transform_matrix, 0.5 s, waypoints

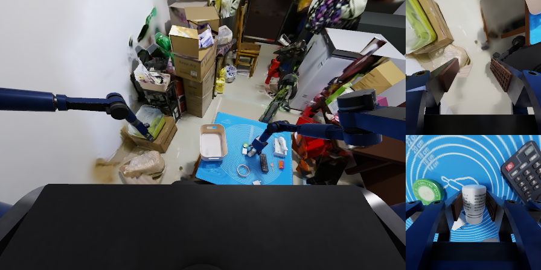R 462 -397 19, 1 0 -100, -78 -62 -1, 36. L 448 338 244, 3 -9 -100, -61 -79 5, 54. Base. Camera 22 1 947, 54 0 -84, 0 -100 1
right matrix: 0.620 -0.785 0.006 0.462 -0.785 -0.620 0.004 -0.397 0.000 -0.007 -1.000 0.019; gripper: 0.036
left matrix: 0.790 -0.613 0.030 0.448 -0.608 -0.789 -0.087 0.338 0.077 0.050 -0.996 0.244; gripper: 0.054
base: 0.000 0.000 0.000

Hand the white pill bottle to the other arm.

right matrix: 0.618 -0.786 -0.002 0.457 -0.786 -0.618 0.007 -0.393 -0.006 -0.003 -1.000 0.053; gripper: 0.030
left matrix: 0.791 -0.612 0.030 0.448 -0.607 -0.790 -0.087 0.338 0.077 0.050 -0.996 0.244; gripper: 0.056
